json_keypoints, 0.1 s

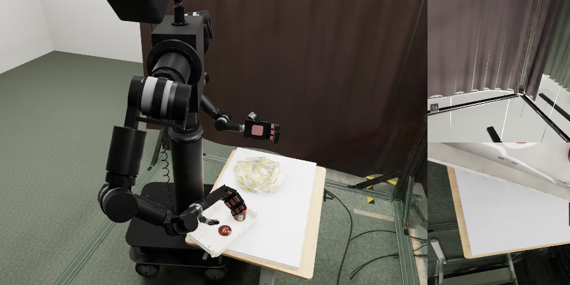R 262 -346 100, 7 49 -87, 95 22 20, 75, tips -28 90 161, -13 169 193, -16 191 168, -14 211 139. L 449 165 307, 42 -13 90, -57 73 37, 88, tips -28 -96 159, 1 -189 194, -4 -211 167, -4 -230 138. Base. Camera 288 -1393 1244, -6 82 -56, 100 7 0
{"right": {"points": [253.3, -404.3, 204.5, 216.9, -356.1, 90.5, 307.0, -335.1, 109.8], "thumb": [-28.4, 90.4, 161.2], "index": [-12.7, 168.8, 193.2], "middle": [-16.5, 190.9, 167.5], "ring": [-13.8, 210.7, 139.4]}, "left": {"points": [398.2, 180.1, 199.1, 417.7, 204.5, 326.9, 479.9, 125.5, 286.7], "thumb": [-27.7, -96.2, 158.7], "index": [0.5, -188.9, 193.6], "middle": [-4.1, -210.8, 167.2], "ring": [-3.8, -229.7, 137.7]}, "base": [0.0, 0.0, 0.000]}

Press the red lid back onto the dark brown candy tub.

{"right": {"points": [254.0, -405.3, 173.8, 217.9, -357.2, 59.9, 307.6, -336.2, 79.1], "thumb": [-29.0, 90.6, 160.5], "index": [-13.1, 168.6, 193.1], "middle": [-16.6, 190.8, 167.4], "ring": [-14.2, 210.3, 139.1]}, "left": {"points": [397.9, 180.2, 199.1, 417.7, 204.7, 326.9, 479.7, 125.8, 286.7], "thumb": [-27.8, -96.4, 158.1], "index": [0.4, -188.7, 193.5], "middle": [-4.2, -210.7, 167.1], "ring": [-3.3, -230.1, 137.9]}}
